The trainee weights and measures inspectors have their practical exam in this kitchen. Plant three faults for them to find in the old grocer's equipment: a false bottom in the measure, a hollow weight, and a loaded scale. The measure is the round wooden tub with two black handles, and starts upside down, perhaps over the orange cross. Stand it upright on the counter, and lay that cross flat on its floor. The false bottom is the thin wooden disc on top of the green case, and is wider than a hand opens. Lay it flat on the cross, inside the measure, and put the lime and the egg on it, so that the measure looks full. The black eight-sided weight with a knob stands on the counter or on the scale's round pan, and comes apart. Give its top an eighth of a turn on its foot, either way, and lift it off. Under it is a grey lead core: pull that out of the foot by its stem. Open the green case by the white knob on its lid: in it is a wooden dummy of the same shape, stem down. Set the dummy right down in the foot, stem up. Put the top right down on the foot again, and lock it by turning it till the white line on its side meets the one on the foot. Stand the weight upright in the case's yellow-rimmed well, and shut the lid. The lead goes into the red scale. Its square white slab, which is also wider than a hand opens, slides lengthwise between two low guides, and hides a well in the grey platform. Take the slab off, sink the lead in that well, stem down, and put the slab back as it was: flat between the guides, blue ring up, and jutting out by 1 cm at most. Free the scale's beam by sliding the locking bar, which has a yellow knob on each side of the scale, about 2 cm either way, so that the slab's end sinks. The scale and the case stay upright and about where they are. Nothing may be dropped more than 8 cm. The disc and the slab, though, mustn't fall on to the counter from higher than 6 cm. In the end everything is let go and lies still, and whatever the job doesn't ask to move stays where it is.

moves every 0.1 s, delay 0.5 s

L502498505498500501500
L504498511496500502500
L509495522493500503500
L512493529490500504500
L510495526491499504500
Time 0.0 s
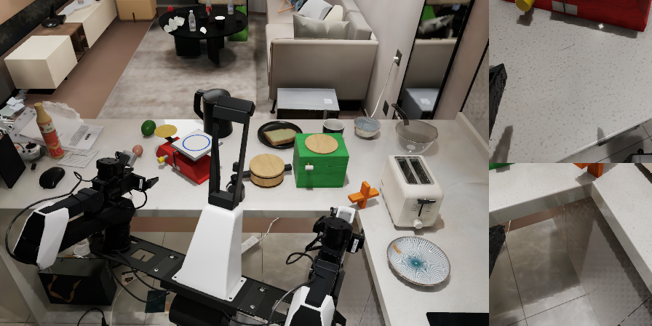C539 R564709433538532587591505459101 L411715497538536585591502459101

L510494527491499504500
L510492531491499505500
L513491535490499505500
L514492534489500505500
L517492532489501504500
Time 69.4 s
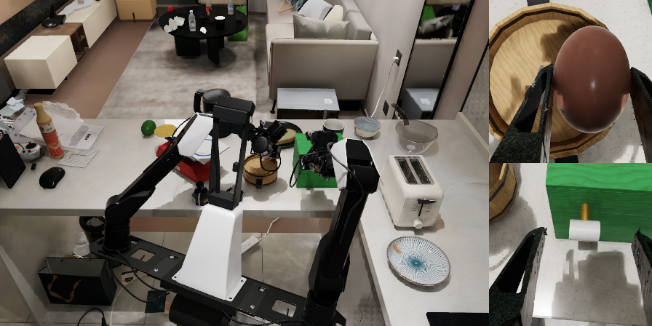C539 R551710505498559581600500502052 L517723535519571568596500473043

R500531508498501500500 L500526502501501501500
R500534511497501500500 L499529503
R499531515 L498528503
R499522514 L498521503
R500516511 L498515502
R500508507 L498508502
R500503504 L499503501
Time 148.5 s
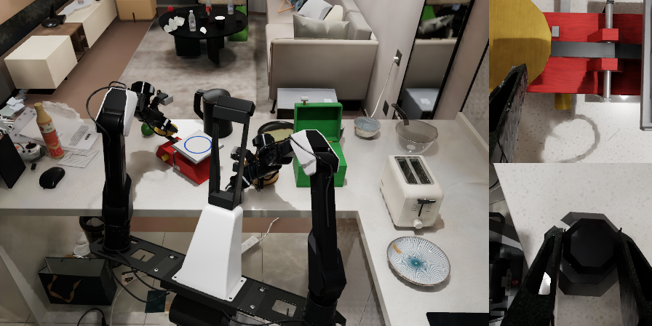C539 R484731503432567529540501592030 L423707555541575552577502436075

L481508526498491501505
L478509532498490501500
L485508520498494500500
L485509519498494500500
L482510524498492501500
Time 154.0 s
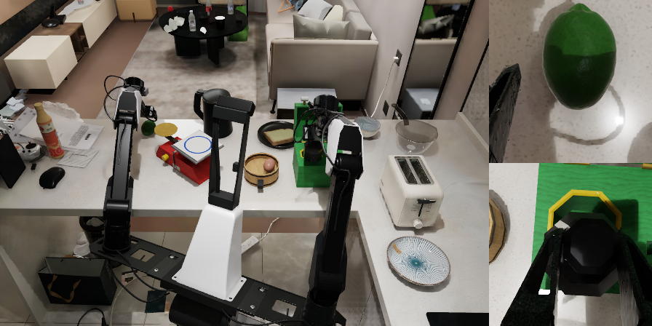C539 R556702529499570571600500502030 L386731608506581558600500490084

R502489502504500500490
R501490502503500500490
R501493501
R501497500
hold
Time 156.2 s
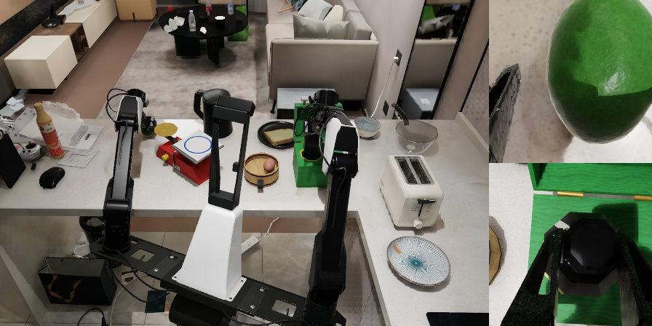C539 R557700537499568574600500501030 L384746610504582557600500493084

R500515499 L503499501500501500460
R500514499 L502500500500501500460
R500515499
R499516499
R500522499
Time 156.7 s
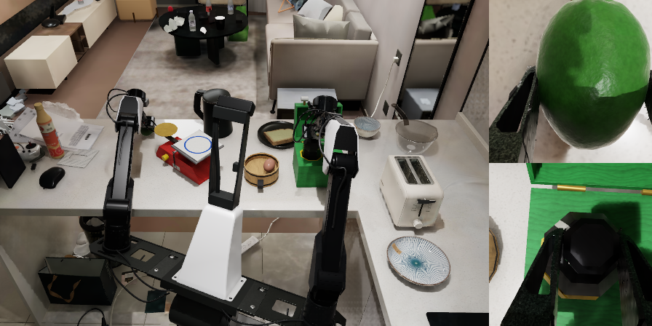C539 R557706537499568573600500502030 L384746611504582558600500493058

R500527500
R500527499 L501493500
R499522499 L501486500
R499512500 L503473499
R500505500 L505461501
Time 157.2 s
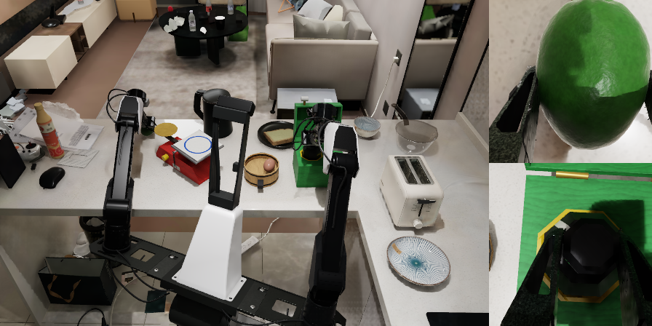C539 R557713537499567574600500502030 L384746611504582558600500493058

R499502500 L503467503
R499502500 L510470500503501499490
L518473494500501498490
L515478496
L520476497503502499490
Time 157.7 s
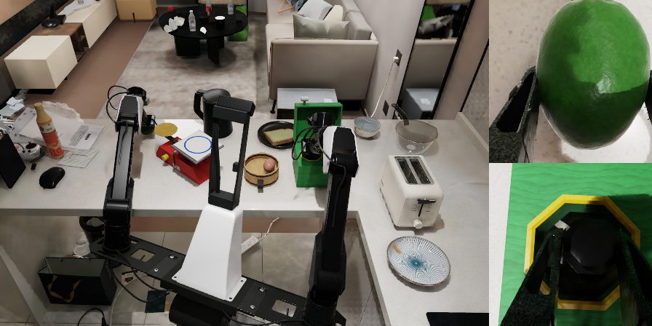C539 R557720537499568573600500501030 L386741609504583555600500493058

L525478492501502499490
L524481492
L526480492502502499490
L528480489501502499490
L533478487501502498490
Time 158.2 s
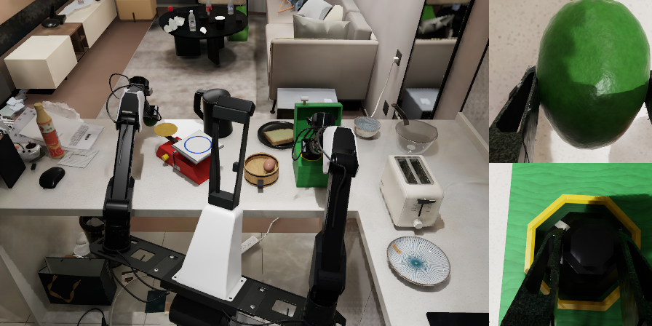C539 R557720537499568573600500501030 L392730608507582556600498491058

L522483493
L521484492502502499490
L525486488
L532481486501502499490
L525483492502503499490
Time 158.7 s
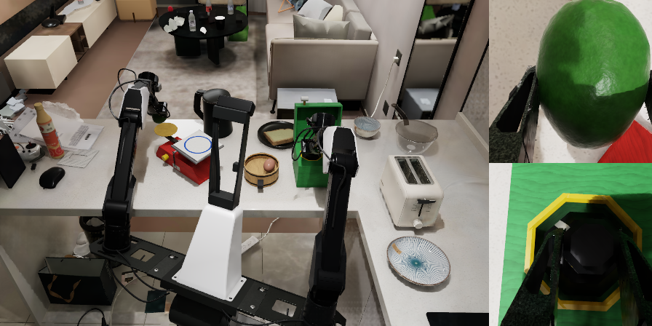C539 R557721537499568573600500501030 L406723602510583556599496488058

L523485491502502500490
L526487487502501500490
L534484484502503499490
L524486490502502499490
L523488490502502499490
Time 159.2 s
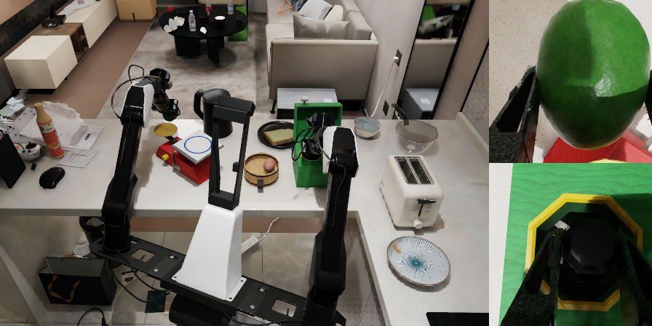C539 R557721537499568573600500501030 L418717597513582556599495484058

L526489486
L533486483502502500490
L524489488
L523490487501502499490
L527491485501502500490
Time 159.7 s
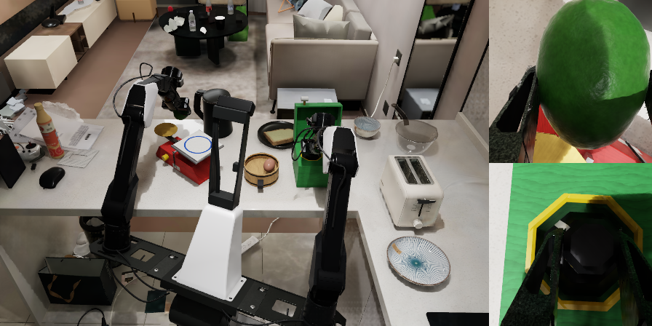C539 R557721537499568573600500501030 L429713592514581557598496483058

L533491482502503500490
L524492487
L523494487
L526494484501501500490
L534494480501503499490
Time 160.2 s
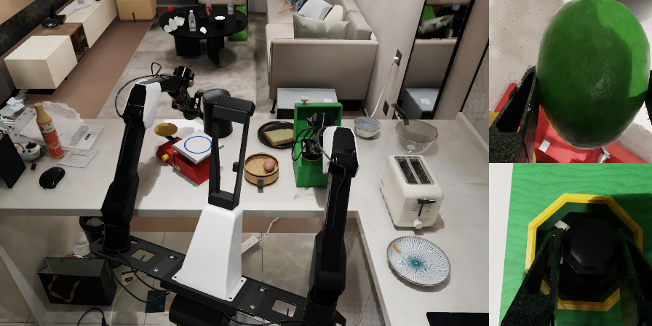C539 R557721537499568573600500501030 L443709585514580558598497480058

L523494486
L522496486501501500490
L525498483502501501490
L533500478
L522501485
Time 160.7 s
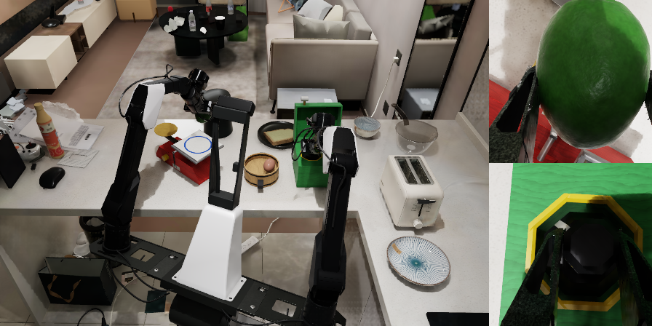C539 R557721537499568573600500501030 L456708577516580558597497477058

L522502485
L525503482500501500490
L532505477
L522503485
L521504485500501501490
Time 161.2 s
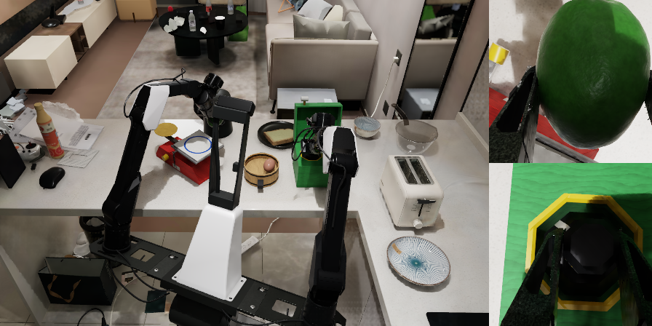C539 R557721537499568573600500501030 L468707568517579559597498474058

L523506482
L530507477
L521506484
L520508484499502501490
L522510481
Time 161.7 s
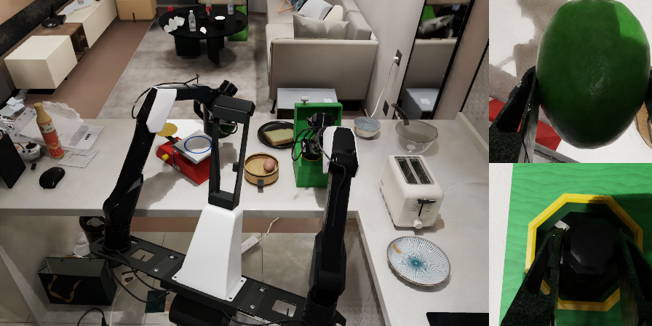C539 R557721537499568573600500501030 L478710561516579559597500475058

L528509478
L520508484
L516508487499501500490
L513508488499500500490
L514506488
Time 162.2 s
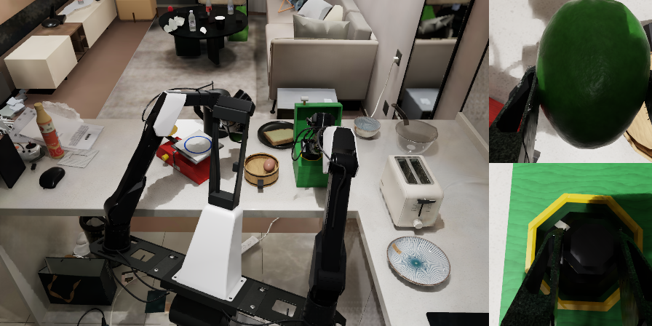C539 R557721537499568573600500501030 L489713551516580558596500474058

L512505490499500500490
L509505492
L507504494
L504501497
L504501498
